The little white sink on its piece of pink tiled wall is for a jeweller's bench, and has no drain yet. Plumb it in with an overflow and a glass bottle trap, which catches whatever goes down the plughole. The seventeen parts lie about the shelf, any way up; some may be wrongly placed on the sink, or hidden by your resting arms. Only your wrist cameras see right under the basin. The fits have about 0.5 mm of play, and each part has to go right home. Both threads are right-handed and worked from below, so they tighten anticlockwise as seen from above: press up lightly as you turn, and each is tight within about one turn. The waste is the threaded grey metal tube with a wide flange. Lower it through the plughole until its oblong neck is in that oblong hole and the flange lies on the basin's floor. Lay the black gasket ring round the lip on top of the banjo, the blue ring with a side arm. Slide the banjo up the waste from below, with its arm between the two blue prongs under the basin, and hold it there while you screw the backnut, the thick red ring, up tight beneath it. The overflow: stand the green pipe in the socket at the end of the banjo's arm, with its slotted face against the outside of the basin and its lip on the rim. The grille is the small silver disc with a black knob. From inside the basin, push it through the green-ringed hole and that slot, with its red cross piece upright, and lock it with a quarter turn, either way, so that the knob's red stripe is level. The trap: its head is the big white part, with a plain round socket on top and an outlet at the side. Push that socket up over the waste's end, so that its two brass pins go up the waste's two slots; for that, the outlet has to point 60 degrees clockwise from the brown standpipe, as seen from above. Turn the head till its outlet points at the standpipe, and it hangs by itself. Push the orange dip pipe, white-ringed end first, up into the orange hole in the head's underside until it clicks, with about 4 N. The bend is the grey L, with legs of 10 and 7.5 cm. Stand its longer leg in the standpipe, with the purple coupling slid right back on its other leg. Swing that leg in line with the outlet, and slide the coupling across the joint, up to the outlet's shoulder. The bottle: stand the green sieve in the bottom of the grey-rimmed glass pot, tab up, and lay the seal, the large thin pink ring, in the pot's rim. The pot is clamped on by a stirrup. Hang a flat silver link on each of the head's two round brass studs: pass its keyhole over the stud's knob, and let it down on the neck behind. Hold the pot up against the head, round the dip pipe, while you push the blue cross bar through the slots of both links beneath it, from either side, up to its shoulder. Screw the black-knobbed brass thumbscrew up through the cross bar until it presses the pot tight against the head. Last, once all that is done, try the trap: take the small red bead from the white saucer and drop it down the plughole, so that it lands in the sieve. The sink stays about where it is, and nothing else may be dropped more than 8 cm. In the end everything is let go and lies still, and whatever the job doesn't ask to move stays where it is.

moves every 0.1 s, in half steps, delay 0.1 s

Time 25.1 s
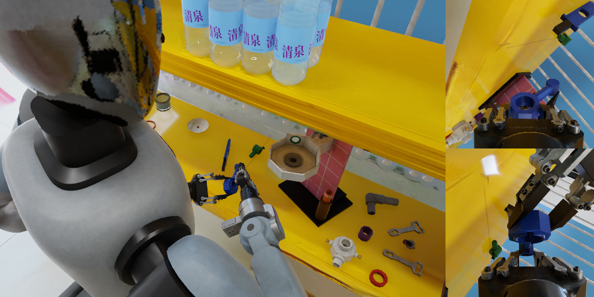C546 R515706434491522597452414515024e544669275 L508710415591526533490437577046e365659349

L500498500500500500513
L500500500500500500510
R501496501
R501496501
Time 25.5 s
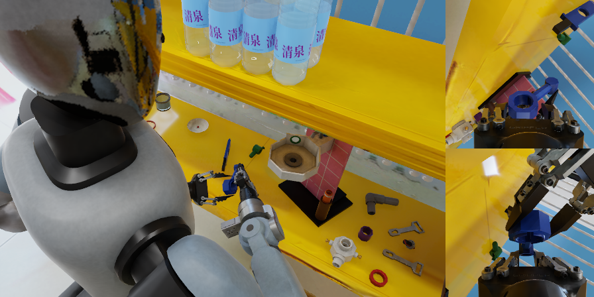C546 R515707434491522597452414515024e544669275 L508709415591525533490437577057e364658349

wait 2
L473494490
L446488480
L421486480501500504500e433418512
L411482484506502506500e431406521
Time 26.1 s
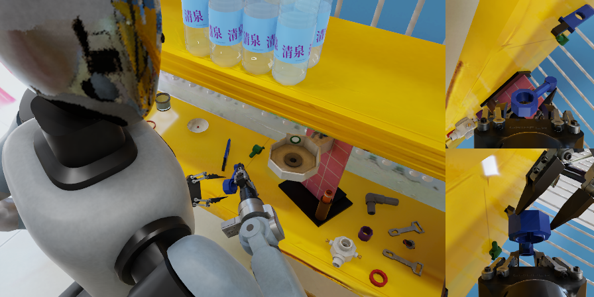C546 R515706434491522597452414515024e544668275 L499707413591525534489437577057e358651350

R497506503502492487490 L411492509515510513500
R493512504500482475490 L412502539524516519500
R489524506500472460490 L405508569537520526500
R486526506500466449490 L398514578542524529500
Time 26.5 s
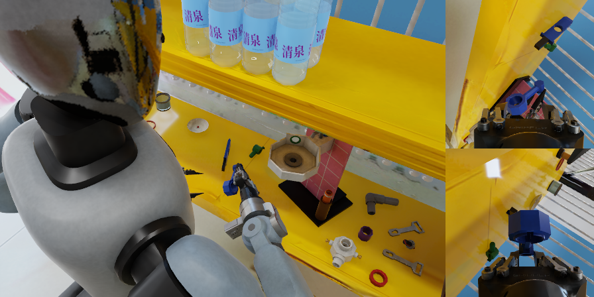C546 R513708435483523596436424507024e548665278 L481706418591531528505424565057e347635358

R483534506500460441490 L393518586544526530500
R477532508500454435490 L390520588544526533500
R477534508500456435490 L389518590544524533500
R480530508502456436490 L389516590544524530500
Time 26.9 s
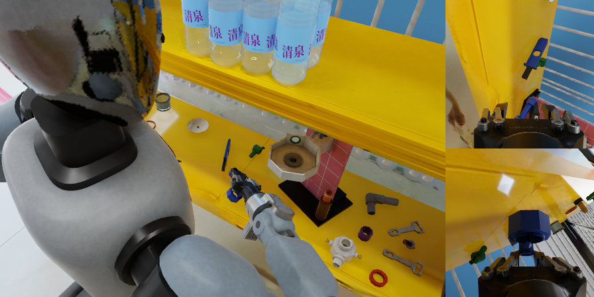C546 R508714436468534588410461482024e556658287 L460709435588542522533412535057e342622370

R479528504502460445490 L389518590544524530500e487434566
R484524507502466451490e519472545 L389518590542524531500e490430575
R486522503500474463490 L389520584541526533500
R489516503500482475490 L386518587542524531500
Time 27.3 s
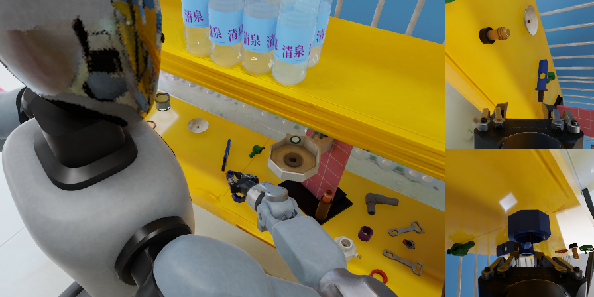C546 R504719437461546580409495458024e561652296 L439713452582554521555417498057e340612381

R496510499499492487490 L389516590544524530506
R497504500 L388514591544524530506e504466547
R499504499 L388514591544524530505e505472545
L386516587542524531500
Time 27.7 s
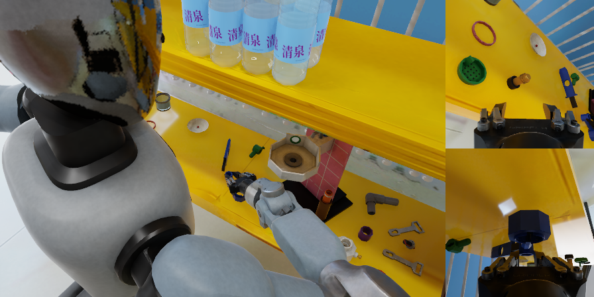C546 R504720437461549578411500455024e562650298 L417715470574563525567436461063e340607388

L388514588542524531500
L390512588542524531500
L392512587542524529500
L393514583541524527500e507524524
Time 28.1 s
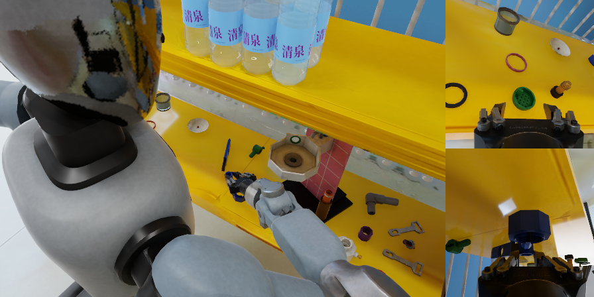C546 R504720437461549578411500455024e562650299 L396718487565569532567468433064e342606395

L405514574535520524500e507528518
L418510567532516521500
L439508549525512517500
L455506534517510511500
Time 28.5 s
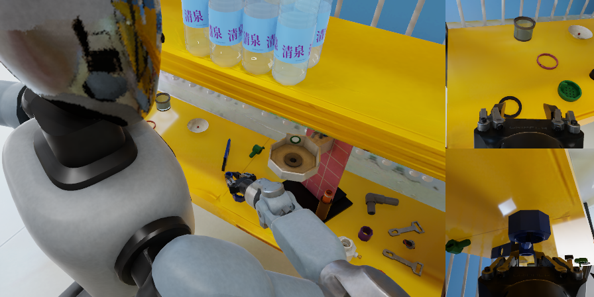C546 R504720437461549578411500455024e562650299 L380720500559570540560496420064e343610399

L477504517508506506500
L491502508
hold
hold
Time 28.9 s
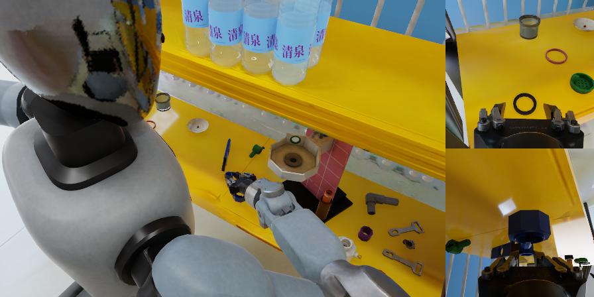C546 R504720437461549578411500455024e561651299 L377720502558570541558500418064e344610400

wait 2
R500516500 L504498499500492500500
R500534500 L507498496500482500500
R499534499499498499490 L510496490499476499500
R501524499 L511496489499472499500
R501508501 L511496492501476499500
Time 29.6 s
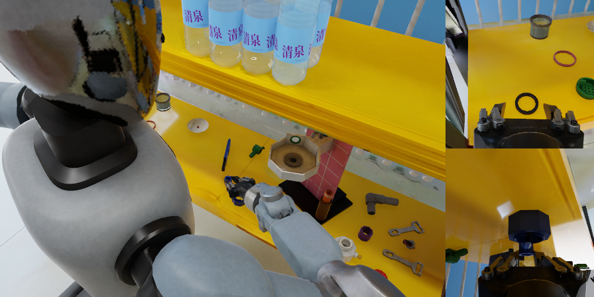C546 R504726437460549577411500454024e560652300 L376721502549571551571501430064e342609395

L510498493501480499500
R500500500501500501515 L506498497499490499500
R501500501501500501515 L506496497
R501500501500500500512
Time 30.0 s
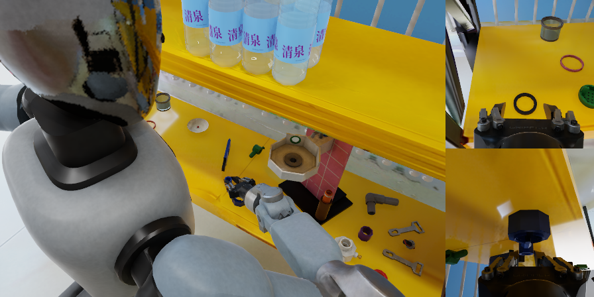C546 R504726437460549577411499454034e560652300 L378720501546570555577500436064e341609390

hold
hold
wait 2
R507482487
R514466475
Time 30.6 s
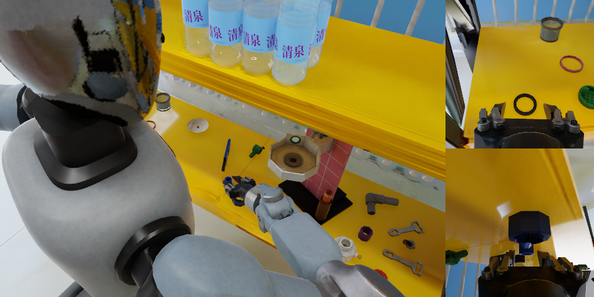C546 R504725436460549577411499454038e561651298 L378720501545570555577500436064e341609390

R521454465
R520448461
R510468476
R500488494
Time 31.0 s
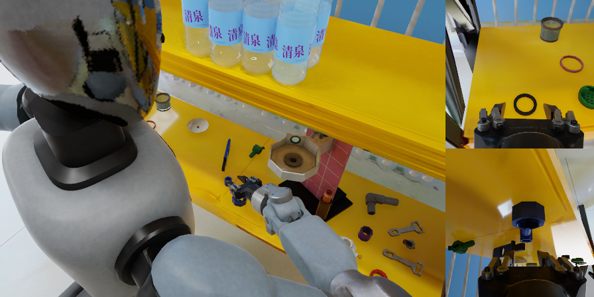C546 R508717430460549578411500455038e564647292 L378720501545570555577500436064e341609390

R496500499
hold
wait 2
L513526510
L524552519
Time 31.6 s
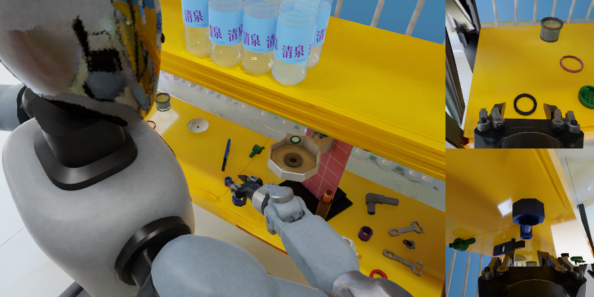C546 R508717430460549578411500454038e565647291 L378722502545570555577500436064e341610392

L525552517
L515540516
L507526510501498501491
L507516507501500501491
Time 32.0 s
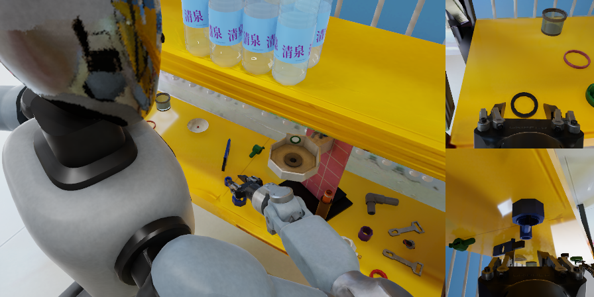C546 R508717430460549577411500454038e565647291 L382730505545570555577501437062e343615396

L506508503500500500480
L503502503500500500485
L501502499500500500491
L501502499500500500495
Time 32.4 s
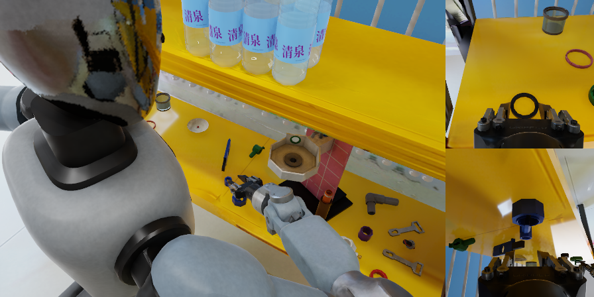C546 R508717430460549577411500454038e565647291 L382731505545570555577501436047e343616397

L500502500500500500495
L500502500500500500495
L501484499500500500505
L501466499
L501444501
L500434500
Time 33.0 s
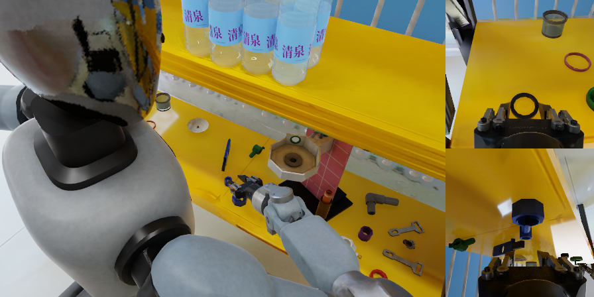C546 R508717430460549577411500454038e565647291 L382725505545571555577501437047e343614395

L501456499e492486477
L503484500e497502486
L504496501
L503496503
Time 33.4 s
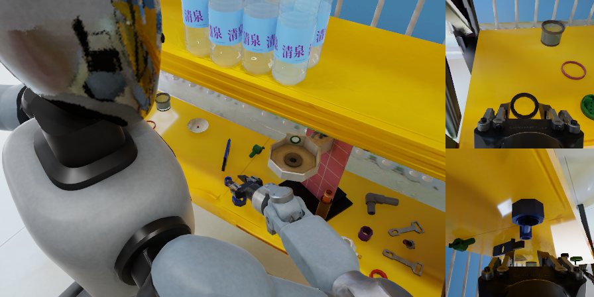C546 R508717430460549577411500454038e564647290 L382720505545571555577501437047e341611392

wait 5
R507502482498506513500 L506504475501504496500
R514504463500514525500 L510506451501508490500
R529506441498522541500 L516514417499512484500
R527504428498526552500 L526514401500514480500
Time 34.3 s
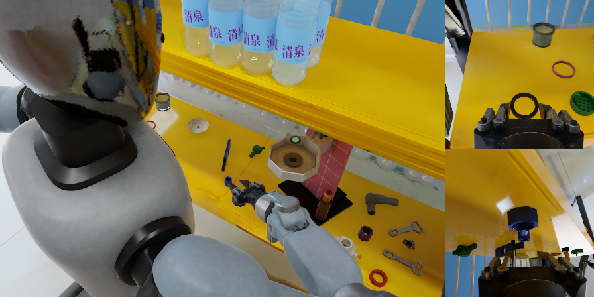C546 R510717423458542581409482462038e563648281 L385720497553566553573496432047e341612387

R539506420498532558500 L535514384502520476500
R539506414498534564500 L542512377503524475500
R544506414498536566500 L546510379503526477500
R547508417498536566500 L550508380504528476500e505538448
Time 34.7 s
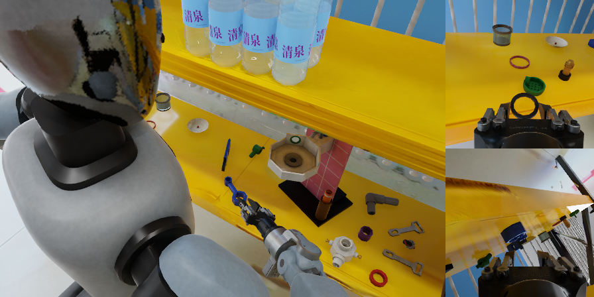C546 R518717406463524590421440484038e557650263 L394721472572554544559486420047e340616377

R547508420500536565500 L562500386509532477500e507544453
R550508423498536564500e452506429 L566498393510532479500
R553510425498536564505e452504435 L580488402511536483500
R554508427500536565505 L588486404511538486500
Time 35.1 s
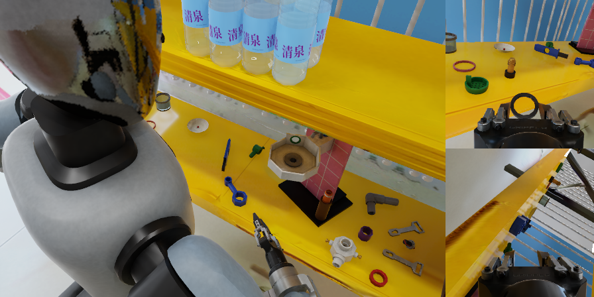C546 R528717390480510598458409501039e548651248 L407720449588540527534486407047e342623369

R556508428501536564507 L604480414514540489500e513542470
R560508430501538564500 L612478423516542493500e516550468
R563508433501538564506 L622470447518538496500
R561504437502536565500 L628470456517538500500
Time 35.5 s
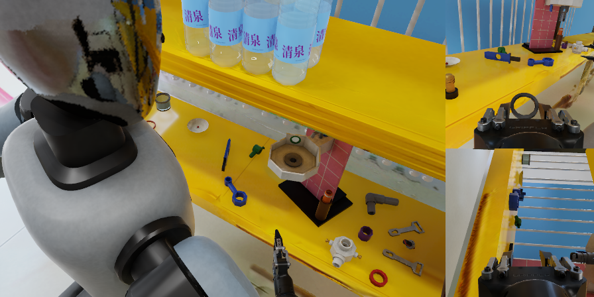C546 R541719376505505600507400505047e542649238 L429717433594535504505496400047e344629367

R564502442504536564506 L632476457516538504500
R568500444505536562500 L635482460514536509500e511534534
R572500448507538564506e476482464 L639486467514534511500e515542547
R575500451508538562500e478480466 L642486476513530513500
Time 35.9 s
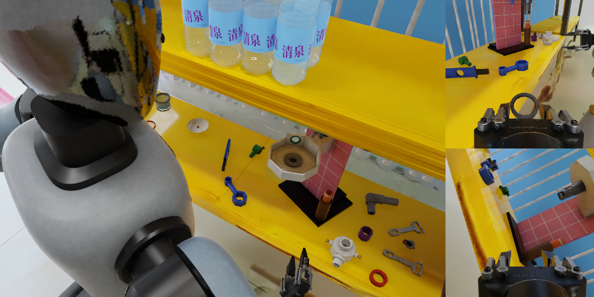C546 R557720364530510595553415492053e539645232 L455716426589543484480505402047e346634376

R578498454509538561506 L640494477511528514500
R584498457509538561500 L637500474508528514500
R587496465511538559505 L636506475506526517500
R588496470514538557500 L634510480507524518500
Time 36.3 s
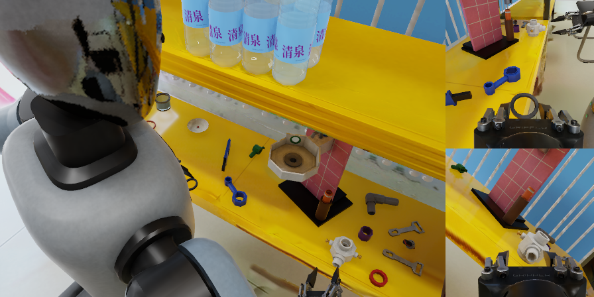C546 R574721354549523584580449467059e537640227 L482717422578556472462506408047e354643396

R585494475514536551500e497484489 L629512480506520517500
R585494481514534545500e497488491 L623514480503518517500
R578496482514530540500 L605514487503516514500
R572498485512526535500 L589512491503514511500
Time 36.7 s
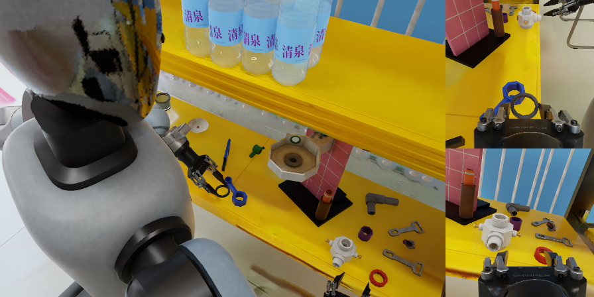C546 R591722348559535572580484442061e537637225 L505721418565567464450503414047e371654415

R559496492511520526500 L564514491501508510500
R547496496508516520500 L547512493500506508500
R525500497504508510500 L521508496
R511494503 L508502500
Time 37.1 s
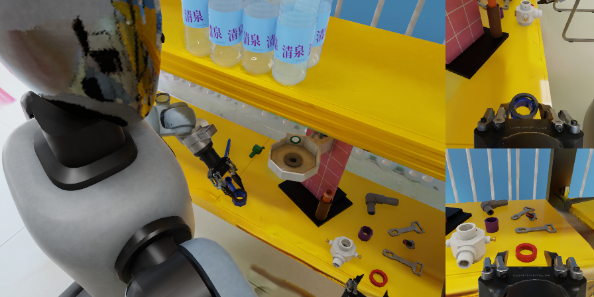C546 R600722347562540567574500432061e538636226 L515723417560570462446500416047e383660422

L499504499
L499504499
L499504499
L497504497
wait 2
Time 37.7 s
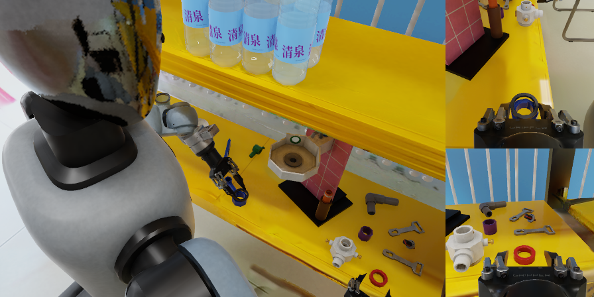C546 R601722347562540568574500433061e538636226 L515723417559571461446500416047e384660422

L496506501
L494510503
L494510503497500500500
L496508501
L499506501
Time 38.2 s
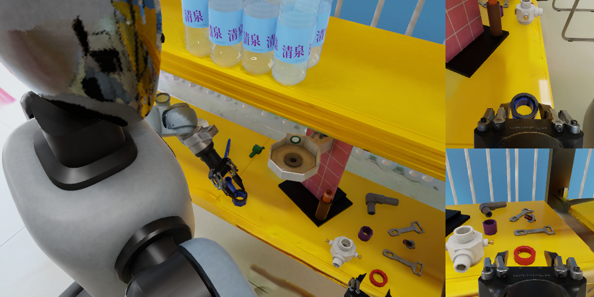C546 R601722347562540568574500433061e538636226 L514725417559570461445499416047e383660422

hold
hold
hold
hold
R497502500501504499500 L499502499500500500514
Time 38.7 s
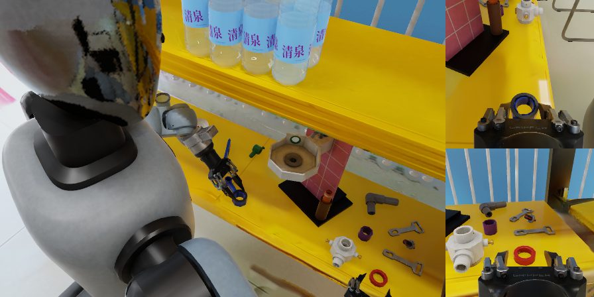C546 R601722347562540568574500433061e538637226 L514725418559570461446499416047e383660422

R493504501504508496500 L500502500500500500509
R490506501509512494500 L491482506500500500506
R490510499510514493500 L484460513
R492510497507514493500 L479444518
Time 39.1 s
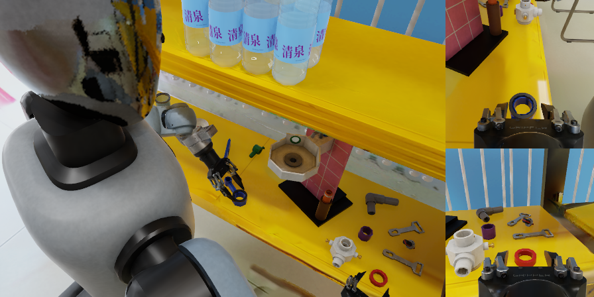C546 R600721348569533565568500427061e536641227 L513722418559570460446498416056e382659423

R494508497504512496500 L477438517
R497504497503506497500 L486462511
R497504497 L496486504
R499506496
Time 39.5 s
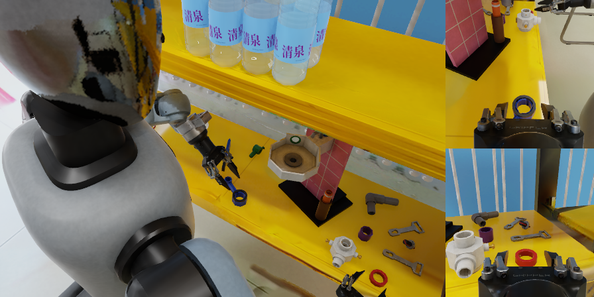C546 R600722348573529562565500424061e534646229 L510715421559570461446499416056e379655424

R497504497
R497502497
hold
hold
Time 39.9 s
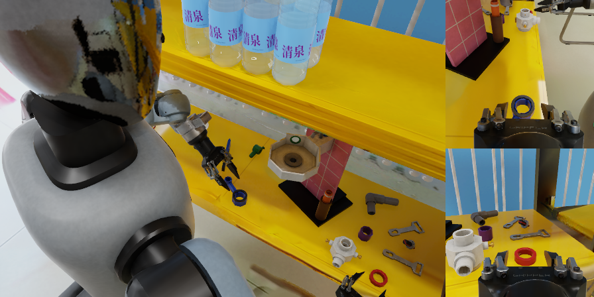C546 R599722348573529562565500424061e534647229 L510714420559570460445499416056e379655424

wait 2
R518520513
R537538526
R538538527499500501495
R532530519499500501495
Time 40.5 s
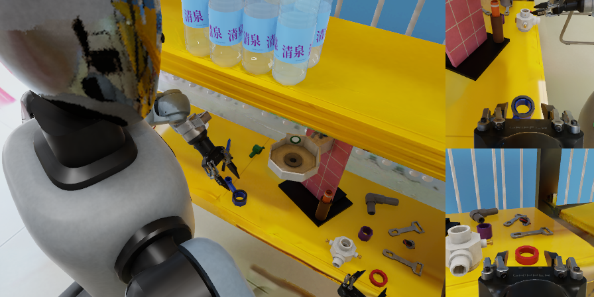C546 R604727352573530562565500424060e534651232 L510714420559570461445499416056e379655424

R521518513499500501491
R513514510499500501493
R506506506500500500479
R503502503500500500482
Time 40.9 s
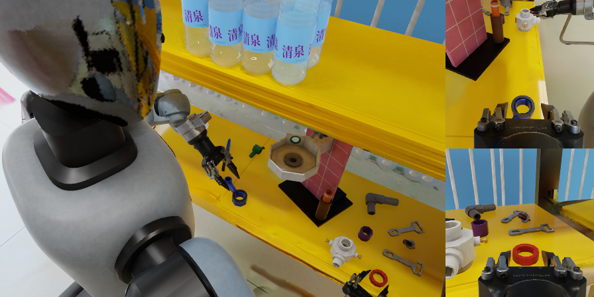C546 R607730353572531562565500424046e534654235 L510714420559570461445499416056e379655424

R501500501500500500488
R501500501500500500491
R501500501500500500491
R500500503500500500491
R500482503
R500464503
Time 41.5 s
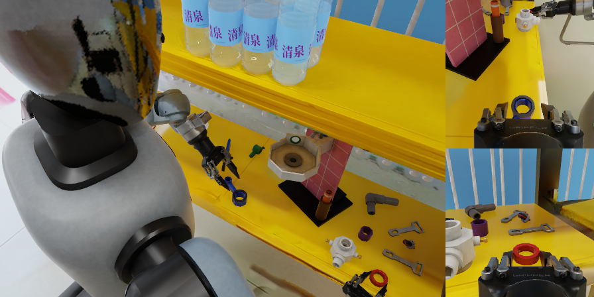C546 R606730354572531562565500424044e534653235 L510714420559570461445499416056e379655424

R501444501
R500434500e499472476
R499456501e494486483
R497484500
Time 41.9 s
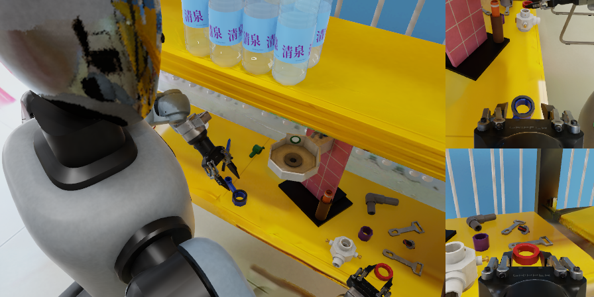C546 R607719354573530562565500424044e535649232 L510714420559570461445499416056e379655424

hold
hold
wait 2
R504504496499492499490
R509506492499484499490
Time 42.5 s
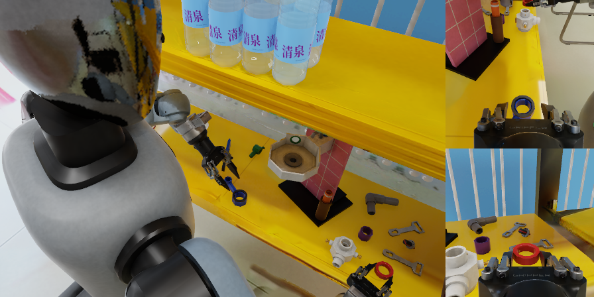C546 R606719354571530564567500426044e535647231 L510714420559570461445499416056e379655424

R517512486497474500490
R520512489497466500490
R526512483499462499490
R523514483499460499490
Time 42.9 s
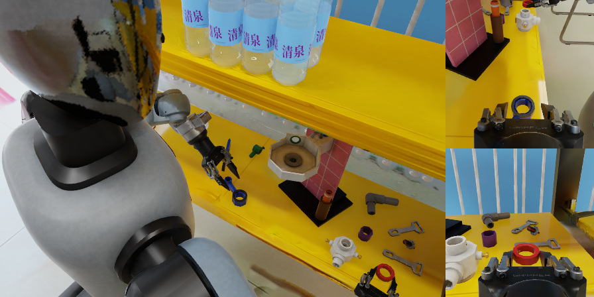C546 R608721353552531579583501445044e539642229 L510714420559570461445499416056e379655424

R523514483497464500490
R523512486499470499490
R516508490499478499490e504514513
R510508493500484500490
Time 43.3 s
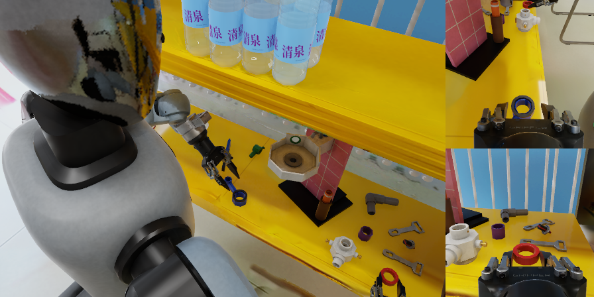C546 R610723351532532589594500466044e541640230 L510714420559570461445499416056e379655424

R504504499500492500490
R506502497
hold
hold
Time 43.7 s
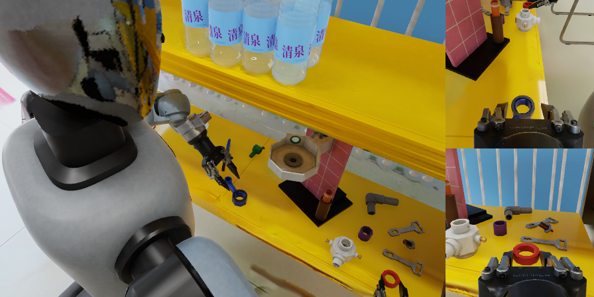C546 R610724351529532590595500469044e541643232 L510714420559570461445499416056e379655424

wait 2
R501518501
R501534501503500500490
R499534501
R500526497
R503510500
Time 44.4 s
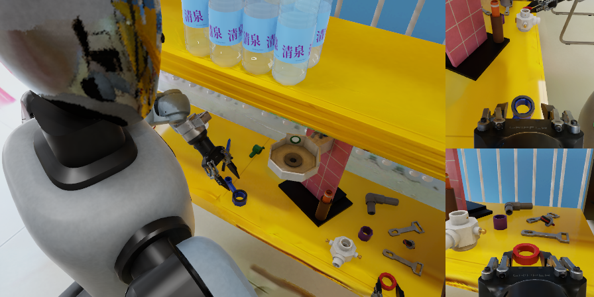C546 R611729350529531590595501469044e541646234 L510714420559570461445499416056e379655424

R500504503
R497500503500498500515
R497500503500498500515
R499500501500498500511
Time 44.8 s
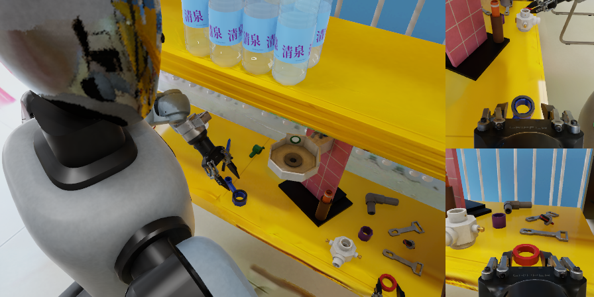C546 R611730351529531591595500469054e541646235 L510714420559570461445499416056e379655424

hold
hold
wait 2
R492486483
R486470466
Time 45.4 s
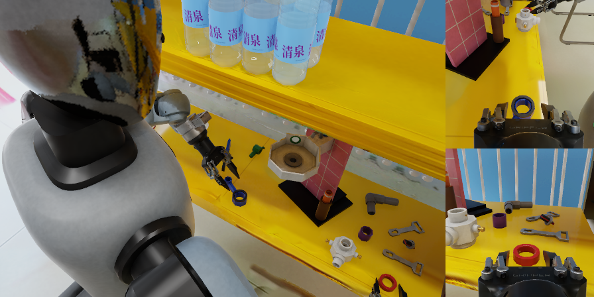C546 R610729350528531591595501470057e541644233 L510714420559570461445499416056e379655424

R483464457500504500500
R480464463501506499500
R476480479501518499500e475476466
R480492491503532497500e468496473
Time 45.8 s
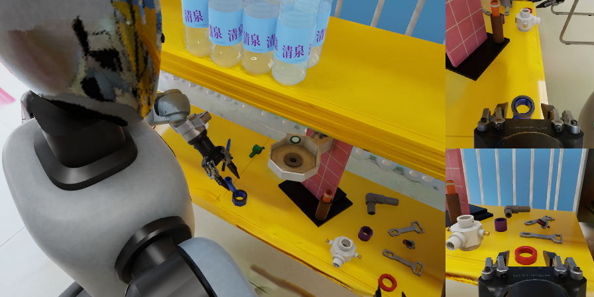C546 R609723342536531588593498462057e538638227 L510714420559570461445499416056e379655424

R472500505507542499500
R473502513507550499500
R477498520506554497500
R480496522507556496500
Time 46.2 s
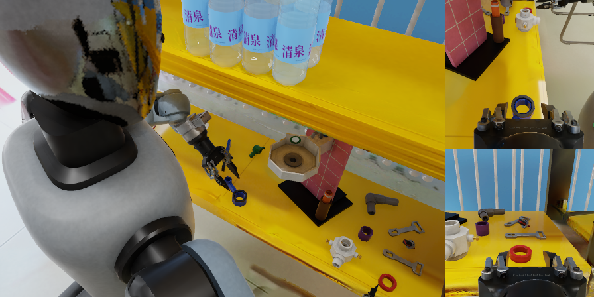C546 R606723342567527570573497431057e530646227 L510714420559570461445499416056e379655424

R481496524509556497500e425612546
R481500524507556499500e416620566
R487498518507552499500
R489500520506544500500
